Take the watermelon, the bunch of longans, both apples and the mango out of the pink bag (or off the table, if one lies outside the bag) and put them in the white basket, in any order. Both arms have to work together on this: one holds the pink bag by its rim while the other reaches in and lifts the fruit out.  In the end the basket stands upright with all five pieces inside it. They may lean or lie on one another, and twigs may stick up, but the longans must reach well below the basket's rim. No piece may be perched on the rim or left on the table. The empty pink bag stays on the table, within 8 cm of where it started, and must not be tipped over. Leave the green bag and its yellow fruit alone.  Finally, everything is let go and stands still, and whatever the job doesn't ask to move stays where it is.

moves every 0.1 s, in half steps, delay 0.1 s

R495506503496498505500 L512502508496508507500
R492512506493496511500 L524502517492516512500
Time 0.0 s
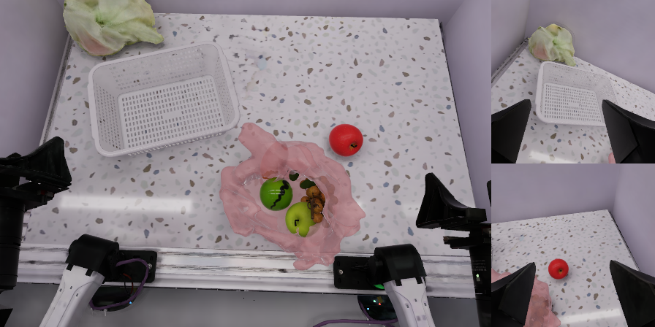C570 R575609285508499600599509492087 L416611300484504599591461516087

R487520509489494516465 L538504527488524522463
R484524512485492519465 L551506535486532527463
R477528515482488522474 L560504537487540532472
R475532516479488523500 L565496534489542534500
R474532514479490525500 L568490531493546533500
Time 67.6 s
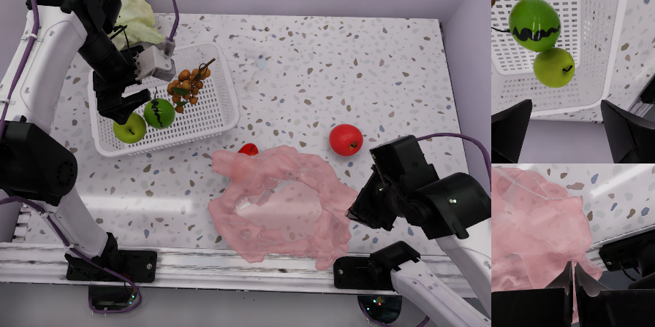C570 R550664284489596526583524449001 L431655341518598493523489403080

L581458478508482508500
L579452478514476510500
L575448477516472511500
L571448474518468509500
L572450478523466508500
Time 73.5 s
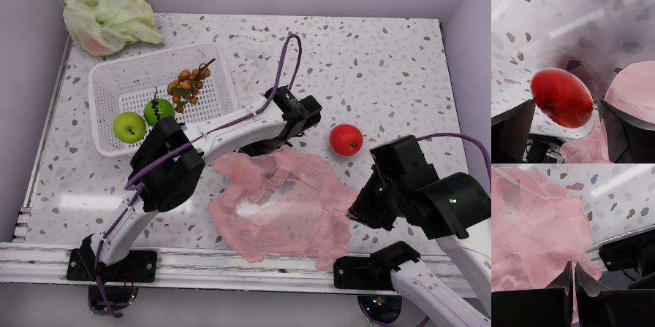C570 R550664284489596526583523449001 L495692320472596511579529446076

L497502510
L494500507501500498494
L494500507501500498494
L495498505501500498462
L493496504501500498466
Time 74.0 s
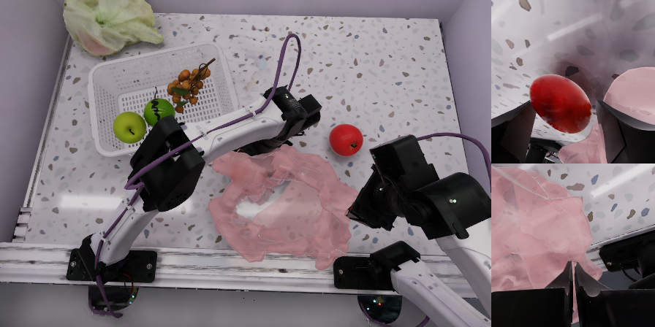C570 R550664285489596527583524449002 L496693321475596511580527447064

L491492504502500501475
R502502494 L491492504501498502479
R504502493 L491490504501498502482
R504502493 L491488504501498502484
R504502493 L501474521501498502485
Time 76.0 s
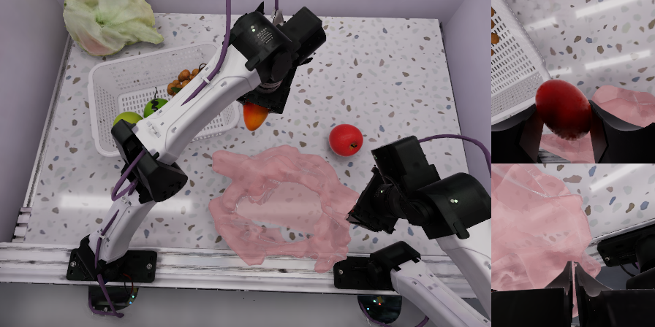C570 R550664282487597523583523449002 L502654342496592540595515474050

R502498517507504498499 L522516494
R502498515507504498499 L525506499500502494490
R500498515507504498499 L525504499502502494490
R499498510506504500499 L521504499
R498498506 L514502495
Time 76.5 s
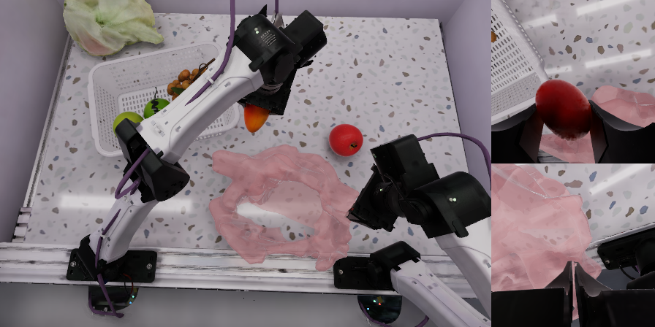C570 R551664284489596525583523449002 L503656342496592539596515475050

R499498504 L509498496
L504500499
hold
hold
hold
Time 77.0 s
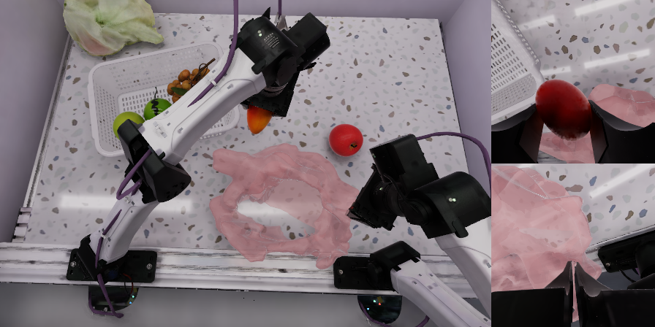C570 R551664285490596526583523449002 L505656341497592539596514474050

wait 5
R497500497
R497500497
R497500497
hold
hold
L477488508
L452478516501504498490
L428472522500506500490
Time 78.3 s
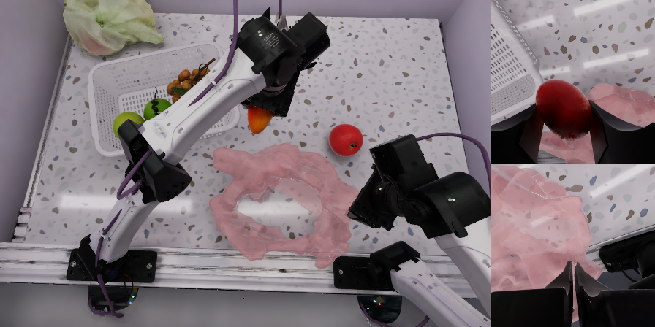C570 R551664285490596526582523448002 L505657342497592538595514473050

L405458528502508499490
L403438536510508492490
L406440532511512491490
L410452527508514492490
L412466528508516494490
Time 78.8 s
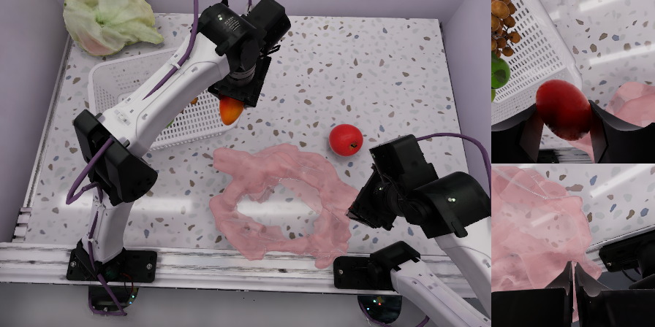C570 R551664285489596526582523448001 L487653347497593537595514471050

L412478528505516497490
L410482527505516497490
L410482527507516498490
L410482525507518496490
L409484523507518496490
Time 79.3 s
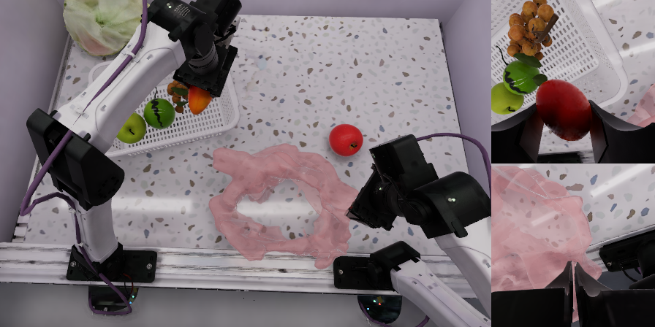C570 R550664285489596526582523448001 L471654352499593537593515466050

L411486523507518496490
L413490524507518496490
L413494524507520498490
R500498500 L415498522507520498490
R502496501 L415500522507520498490
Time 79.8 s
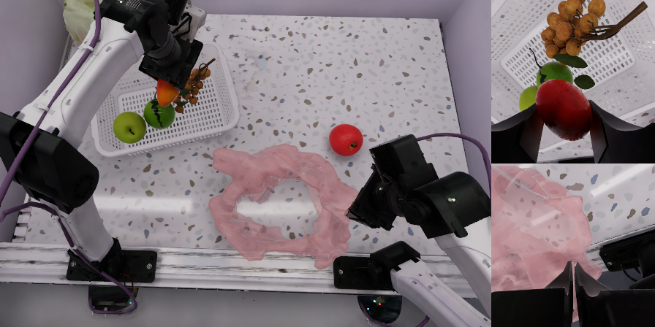C570 R550664284489596526582523448001 L451656358501593537590515460050

R502496501 L416504521507520496490
R502494501 L418504521509520496490
R500494500500498500514 L418508519509520496490
R500494500500498500509 L422508520509520496490
R500494500500498500522 L426514521509518496490
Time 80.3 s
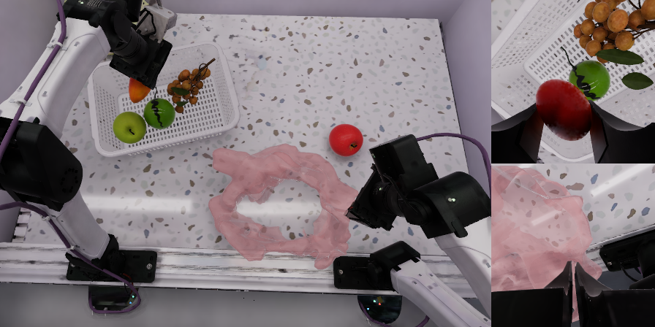C570 R550664284489596525582523448012 L434661363504593536588514454050

R500492500500498500513 L428520522509518496490
R499492502500500500538 L437536518509518498490
R499492502502500501529 L444552516507518498490
R502468501502500501520 L466570511505516497490
R505446495 L485582508505516497490
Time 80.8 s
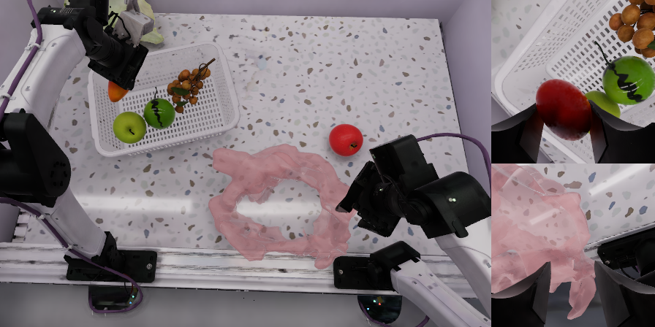C570 R551663284489596525583523449052 L421668366506592538585516449050

R511424499502496499500 L498586508505512497490
R514416502501492496500 L504588507503510497490
R515440498497492495500 L502564507505506495490
R515468521494484492500 L504552507505504495490
R514494541494476490500 L503546505505502495490
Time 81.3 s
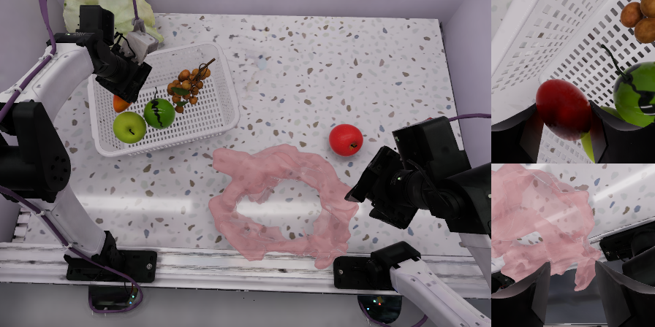C570 R552649286489595529584525451052 L421681366507592538582516445050

R513506566497468487500 L501534504504502495515
R508512583504462486500 L502528499501502496515
R506516593511456489535 L502520494499502496513
R504516599517456490535 L502514492
R503516602520454489526 L501488482
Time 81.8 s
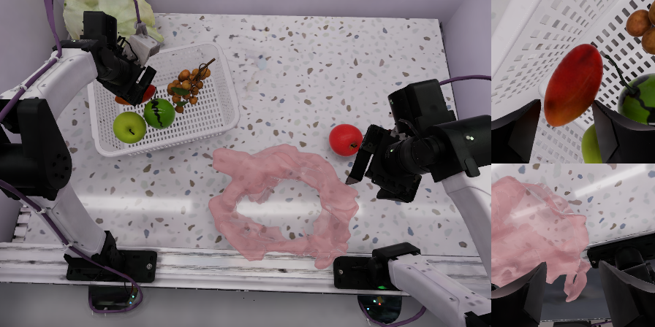C570 R555652296493598521592514464073 L421684368508591541582517446063

R503520604518454488500 L500462471
R503522596518458488500 L493434459497498495500
R505520588517462490500 L486408451498494493500
R505518580519466491500 L480384451502490492500
R506518576517470490500 L476378452503484488500
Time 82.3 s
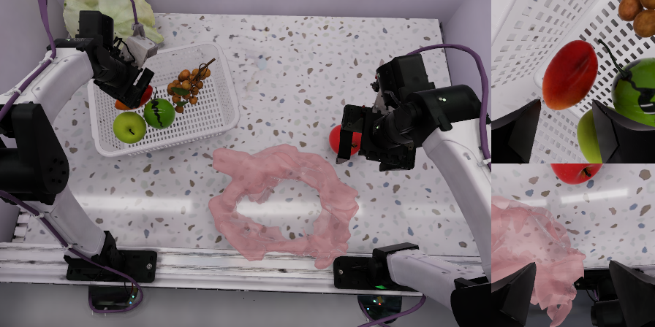C570 R556658311493597523599509490086 L419678363508592538583514446063

R504520576517472492500 L473384447502480486500
R505522574515474492500 L473394439496474484500
R505514559514482494500 L483424448495480486500
R503516559514482494500 L486424446495478486500
R503518557514482494500 L487424442496480484500
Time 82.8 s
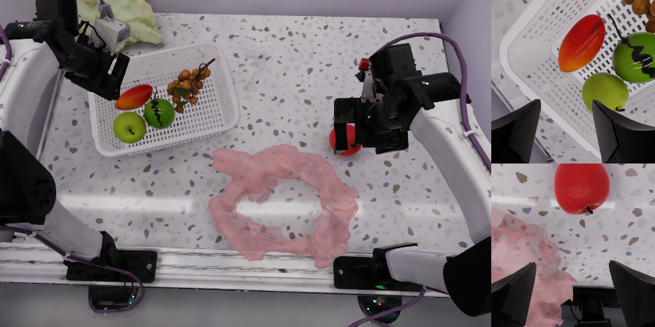C570 R557663320493597524600506505086 L414663358508591540589511456063

R505522559514484494500 L483418441496478484500
R504522553512486493500 L483418450500478485500
R504522545514490495500 L488426453499482487500
R504522538512492495500 L494440455499486487500
R504524530509494496500 L497448458499490489500
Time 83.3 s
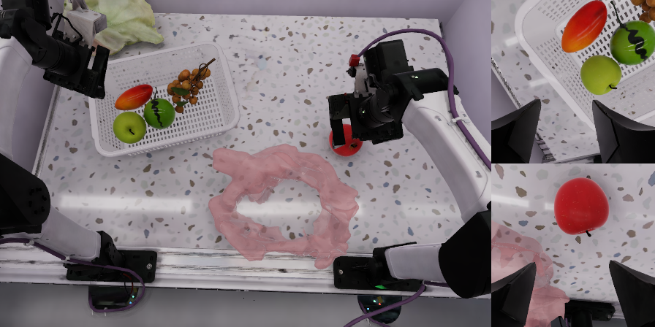C570 R557666326493596527599503513086 L410653352509592539593506465063

R504530522505496495500 L498452462498490491500
R504530516504498495500 L499452466500492492500
R505530512 L500454471502492492500
R503528511503498497500 L500458471502492492500
R503528511 L499458473504492493500
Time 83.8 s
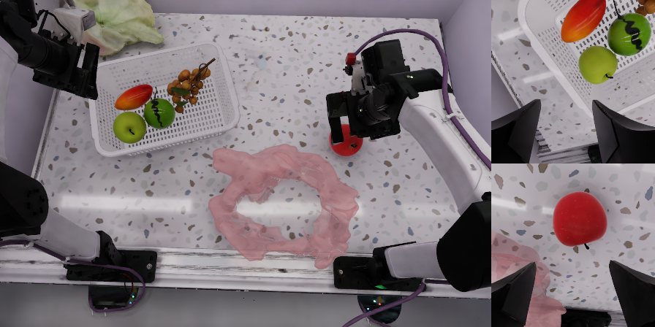C570 R557669329493596529599502516086 L408649348510592537595502469063

R503528511503498497500 L499456473504492493500
R504524509 L502460478505494495500
R503520505 L503464480505496495500
R503516505 L505470483504496495500
R503516503 L506472485504496495500
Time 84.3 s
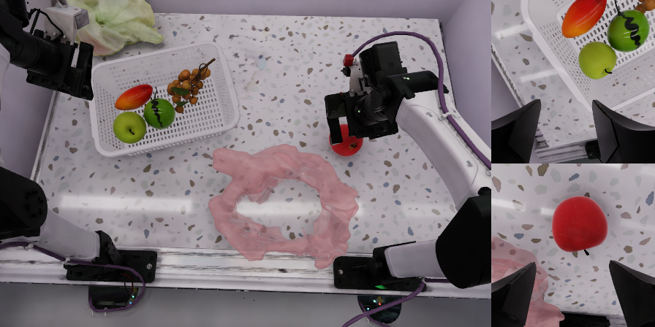C570 R557671330493595529598501518086 L408647347510592537595501470063

R503516503 L506472487505496495500
R503516503 L506474487505496495500
R503512503 L504478486505498497500
R501506504 L503482490
R501502502 L501492496
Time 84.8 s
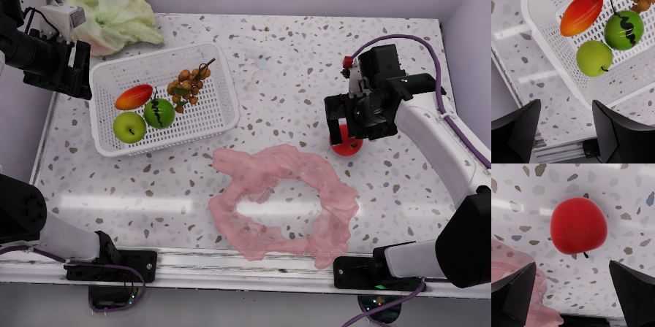C570 R558672330494595530598501517086 L408644345511591539596501471063

hold
L499506502
L499506502
L499506502
L499506502
L499506502
L499506502
L499506502
L499506502
L499506502
L499506502
L499504502
L499506502
L499504502
L499504502
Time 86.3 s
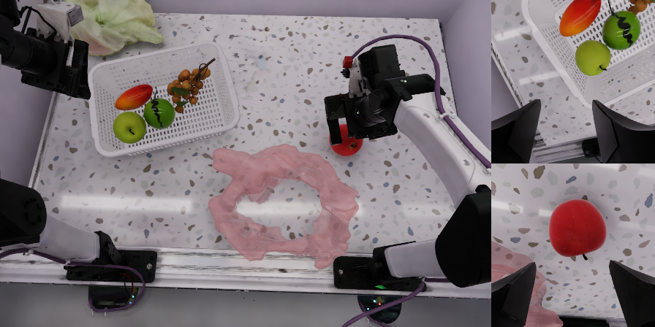C570 R558672330495595530599500517086 L408643345511591540596500471063

hold
hold
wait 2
R504520509504500501500
R509538519510500503500
R508550523510500503500
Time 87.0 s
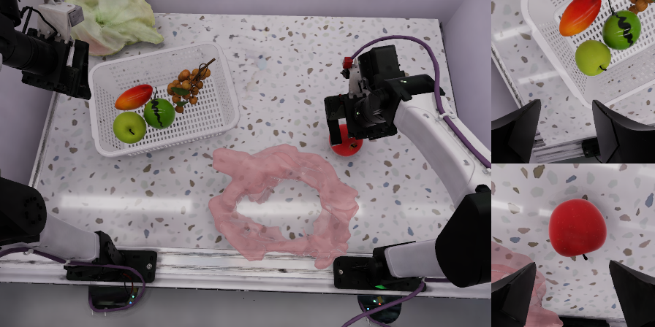C570 R558675329495595529599500517086 L408644345511591539596500471063

R504548530514498504500
R496540536514498504500
R494538536512496503500
R495538534510498503500
R494538531510498503500
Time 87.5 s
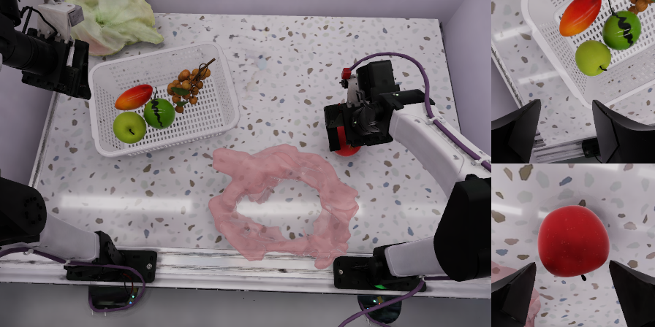C570 R559684331495595532599499517086 L408644345511591539596500471063

R494538529508498502500
R495538528508498502500
R493528525508498502500
R494518521508498502500
R495506519508498502500
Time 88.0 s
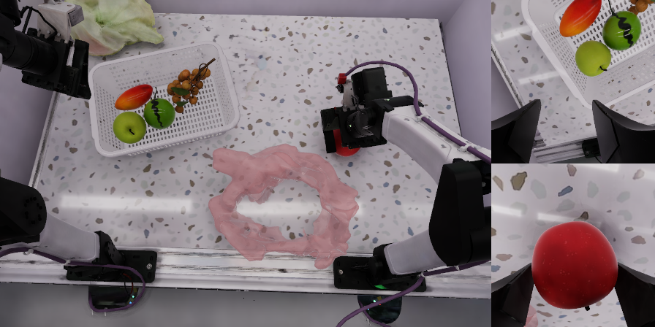C570 R559690332495595532599499517086 L408644345511591539596500471063

R495500519508498502500
R496500515506498502500
R496500514
R497500510503498503460
R498500508501498502460
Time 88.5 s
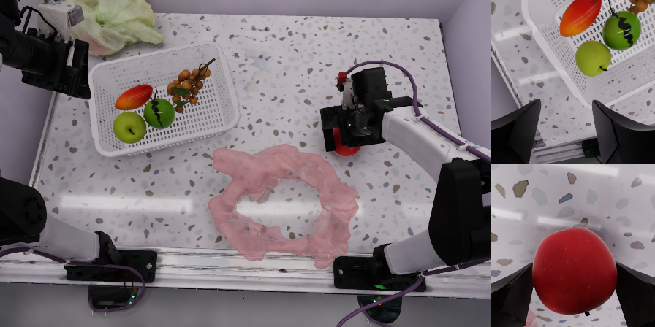C570 R559690334495594535599499517077 L408644345511591539596500472063

R497498503501500502460
R499498502500500500460
R487472503500500500460
R475448501500500500460
R455410504
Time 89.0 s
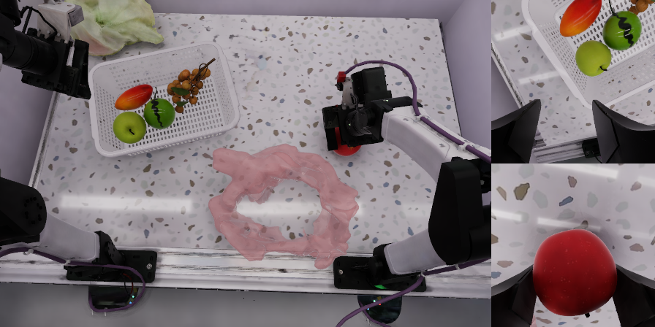C570 R559689334494594534598499518075 L408644345511591539596500472063

R436378507504500501490
R422376506506502500490
R421386499507504498490
R451424489503508497490
R481452486501510496490
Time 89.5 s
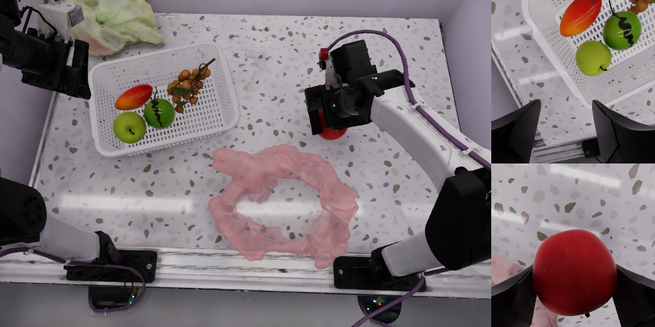C570 R543672339491592538597500523075 L408644345511591539596500472063

R506474485499512496490
R511478489499510496490
R508478494501508498490
R505476495502506499490
R504476499504506499490
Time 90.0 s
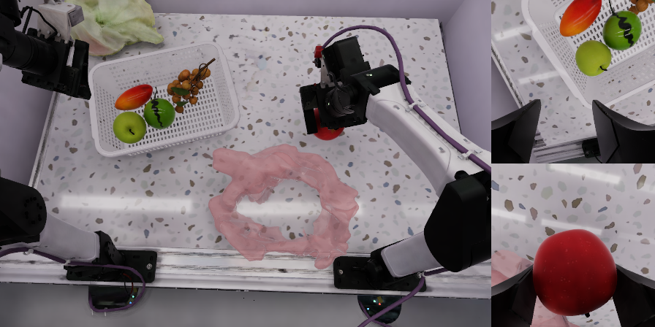C570 R543671337493593536598500520075 L408644345511591539596500472063

R502478501504504499490
R499482502
R498490501
hold
hold
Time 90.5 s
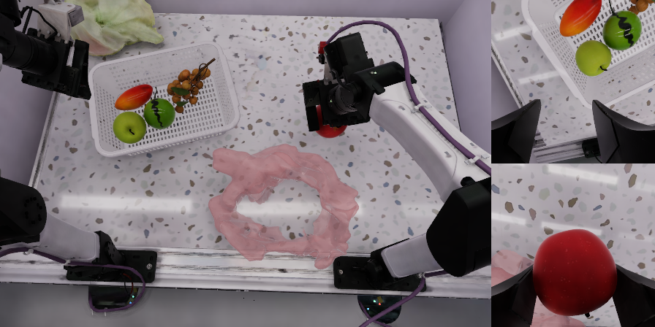C570 R544668337495592538599499517075 L408644345511591539596500472063

R496502499
R496502499
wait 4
R478490506502500501490
R453478512504500499490
R429468518
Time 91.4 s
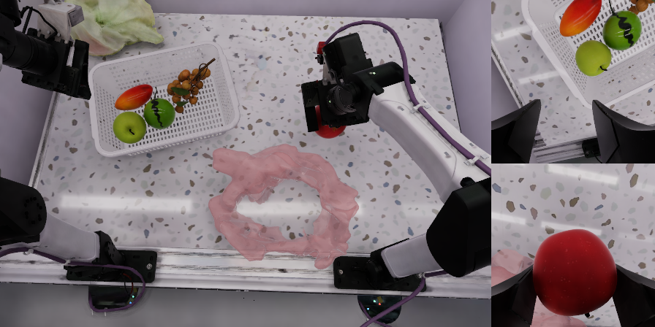C570 R542666337494592539598499519075 L408644345511591539596500472063

R419472523505500497490
R424486521501504496490
R431496516500506494490
R431496518502506494490
R428492520504506493490
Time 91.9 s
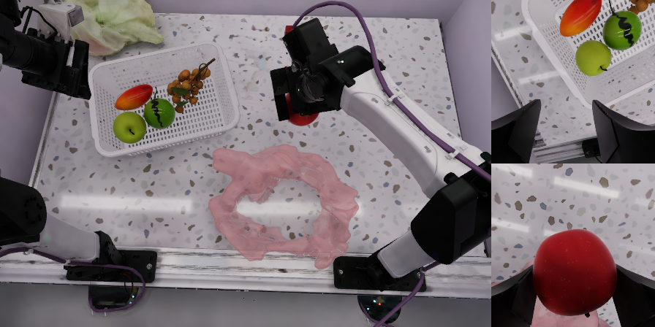C570 R525659341491589544598498522075 L408644345511591539596500472063

R425494523506506493490
R425496523506506493490
R427500524506506493490
R427502524506506491490
R427504526506506491490
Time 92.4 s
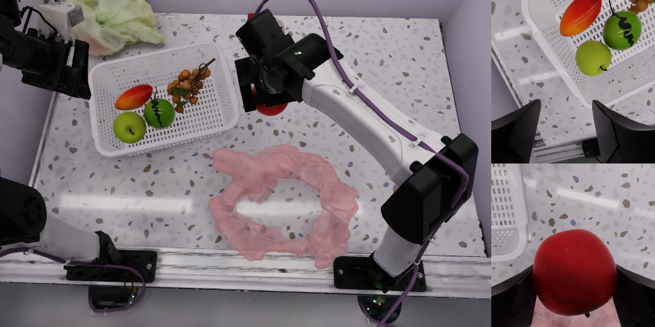C570 R506654346491586550597497523075 L408644345511591539596500472063

R427508526507506489490
R427514526507506489490
R429518524507506489490
R429524524508506492490
R429528524508504492490
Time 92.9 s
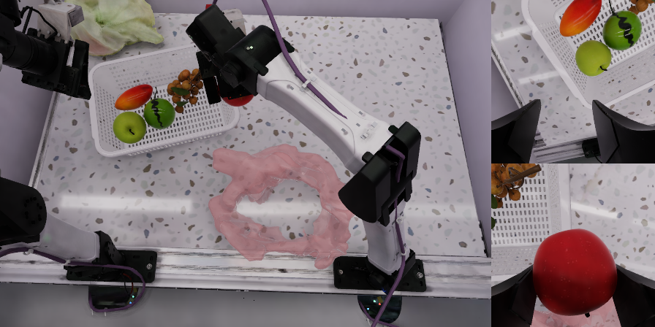C570 R489652350491582556597494524075 L408644345511591539596500472063

R429538524510504492490
R429544526512504493490
R433560525510506492490
R437570524510506492490
R450582524508506492490
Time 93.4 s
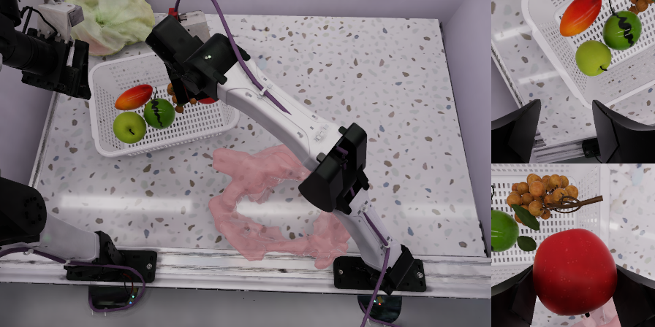C570 R474655353490578562597493525075 L408644345511591539596500472063

R461594521508506492490
R471598521508504492490
R477604525510504494490
R486612521506504493490
R490612520504504495490
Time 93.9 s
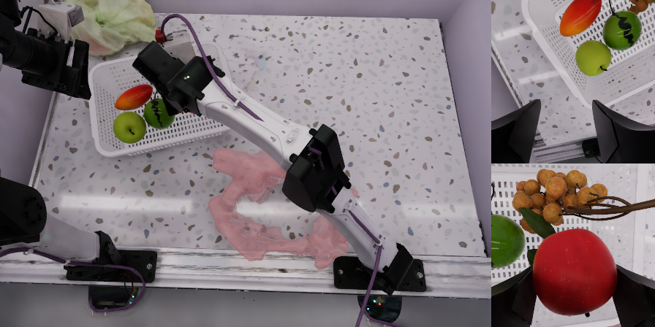C570 R468671354494577563596488524075 L408644345511591539596500472063

R493596519503504497490
R493586517505504497490
R498568516505504497514
R501552513505504497511
R501540513503504497511
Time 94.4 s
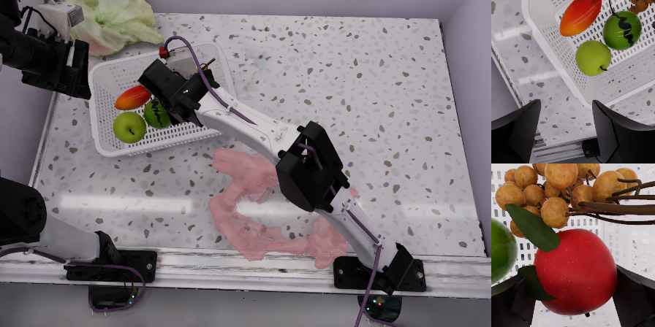C570 R467681355494577563596488524080 L408644345511591539596500472063

R504536509
R502512507
R498488506
R500448500501502498500
R507412489
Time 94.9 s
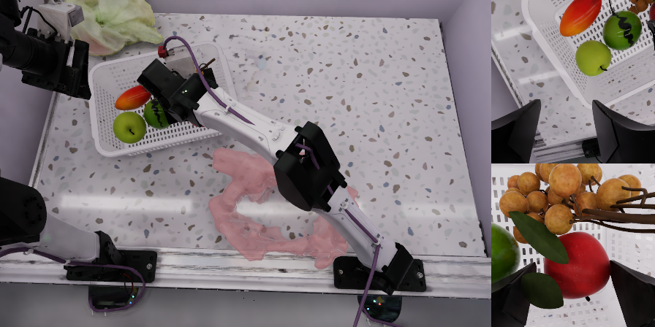C570 R465679357493576565597489523085 L408644345511591539596500472063

R533398470498502499500
R552398454496502501500
R575414438492502500500
R581394433494502509500
R576380434498502516500
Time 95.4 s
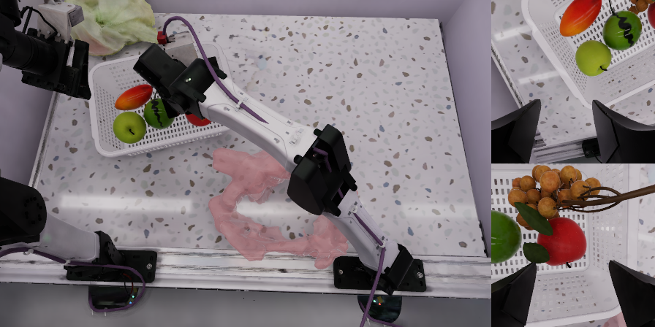C570 R472663350494577564597488523085 L408644345511591539596500472063

R574382433499500520500
R569400438497500518500
R564422441494500513500
R542454462495500509500
R529486477493500502500
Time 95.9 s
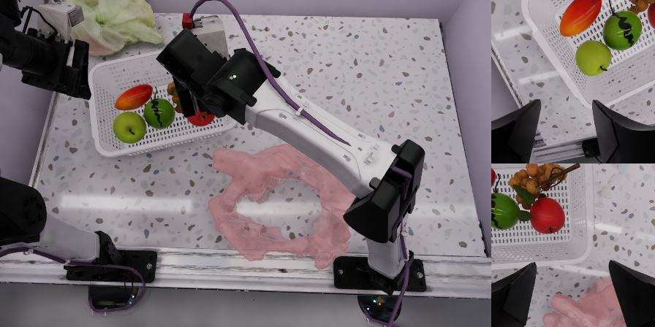C570 R483642340487574566597498522085 L408644345511591539596500472063

R518508486492500500500
R513514491492500498500
R510512492492500498500
R510510494494500498500
R510508494
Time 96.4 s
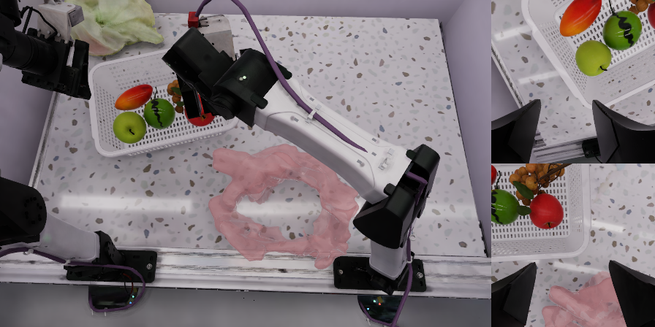C570 R485641338486575565597499523085 L408644345511591539596500472063

R507506496
R505498497
R504490501
R501488502
R501490502
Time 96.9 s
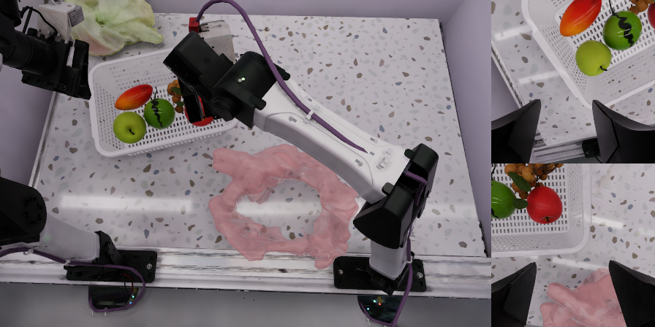C570 R485643337486577562597498523085 L408644345511591539596500472063

R501492502
R501494502
R501496502
hold
hold
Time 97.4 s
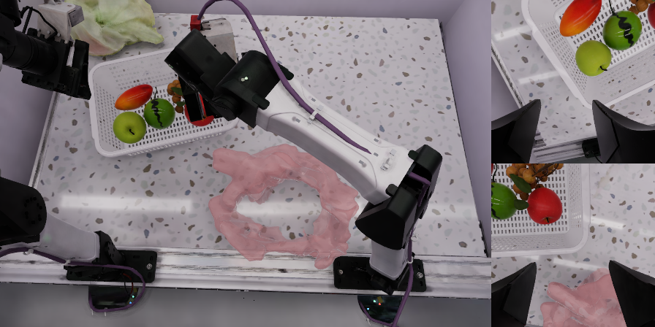C570 R486642337486576563597499523085 L408644345511591539596500472063

hold
hold
hold
hold
hold
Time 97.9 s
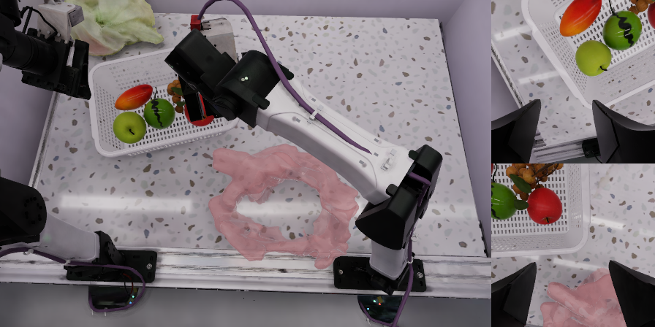C570 R486642337486576563597499523085 L408644345511591539596500472063

hold
hold
hold
hold
hold
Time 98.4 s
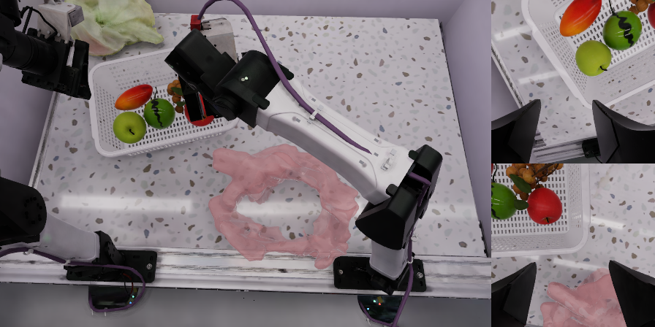C570 R486642337486576563597499523085 L408644345511591539596500472063

done
